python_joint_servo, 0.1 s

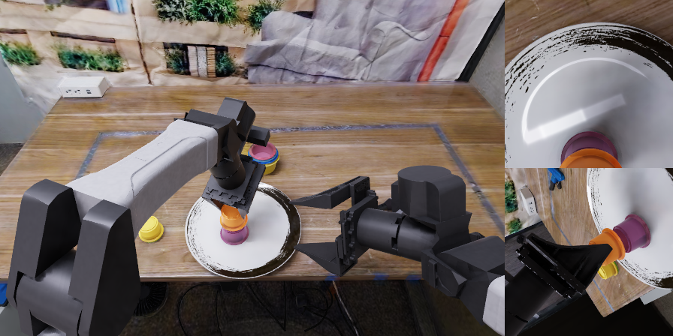R joints 17 67 42 -7 -29 94, 285 -35 202, 57 69 -45, -54 -11 -84, 74. L joints -23 116 100 -53 0 0, 398 81 91, 32 -14 -94, -40 -92 0, 45. Camera 4 36 626, 70 0 -72, -2 -100 -2
right.servo_j([0.298, 1.167, 0.736, -0.116, -0.515, 1.635])
right.gripper.move(0.074)
left.servo_j([-0.400, 2.025, 1.742, -0.929, 0.007, 0.007])
left.gripper.move(0.045)

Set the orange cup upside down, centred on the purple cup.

left.servo_j([-0.399, 2.026, 1.728, -0.915, 0.003, 0.005])
left.gripper.move(0.039)
